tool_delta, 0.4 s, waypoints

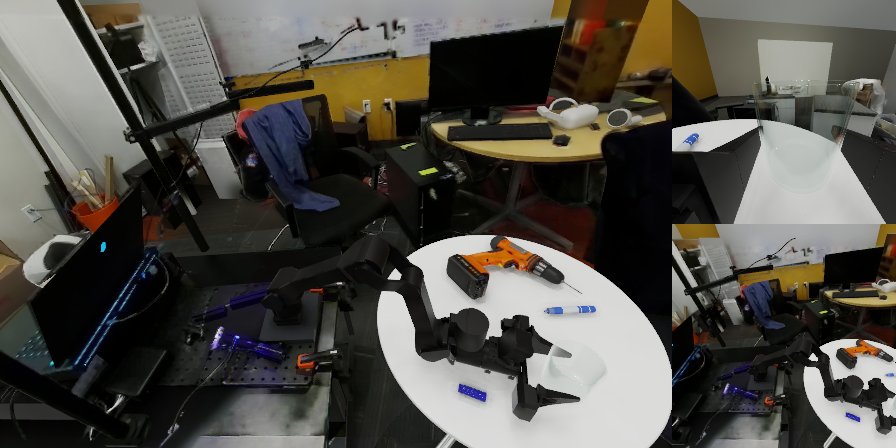R 326 631 267, 94 2 -35, -35 0 -94, 74. Camera 706, -10 62 78, 99 16 0

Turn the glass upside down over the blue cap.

R504502495499499501494
